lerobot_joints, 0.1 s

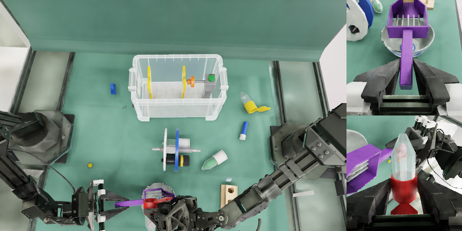R joints 39 16 8 -69 39 -26, -235 39 172, 8 84 -53, -40 52 76, 36. L joints -61 18 43 98 65 -148, -218 130 85, 18 -93 -31, -98 -19 -2, 16. Camera -281 -12 924, 40 1 -92, 5 -100 1
{"right_j1.pos": 38.6, "right_j2.pos": 16.2, "right_j3.pos": 8.3, "right_j4.pos": -69.4, "right_j5.pos": 38.7, "right_j6.pos": -25.7, "right_grip.pos": 48, "left_j1.pos": -60.6, "left_j2.pos": 18.5, "left_j3.pos": 42.6, "left_j4.pos": 97.7, "left_j5.pos": 64.6, "left_j6.pos": -148.1, "left_grip.pos": 21}

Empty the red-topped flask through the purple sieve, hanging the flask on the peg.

{"right_j1.pos": 38.5, "right_j2.pos": 16.7, "right_j3.pos": 8.5, "right_j4.pos": -69.9, "right_j5.pos": 38.4, "right_j6.pos": -22.2, "right_grip.pos": 1, "left_j1.pos": -61.1, "left_j2.pos": 19.4, "left_j3.pos": 41.6, "left_j4.pos": 96.3, "left_j5.pos": 64.9, "left_j6.pos": -147.9, "left_grip.pos": 0}
